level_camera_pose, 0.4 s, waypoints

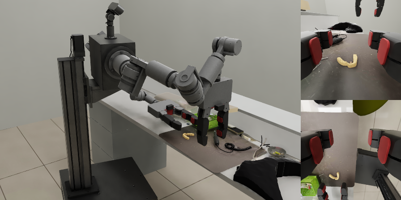R 293 699 1385, 1 100 0, -83 1 -56, 106. L 214 762 1692, 57 9 -82, -82 6 -57, 106. Base. Camera 848, 0 34 94, 100 0 0
R573675596501600500417501444106 L554691673557509418418506443106 B500500500

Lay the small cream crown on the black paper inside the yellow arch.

L551686676557509418418506443106
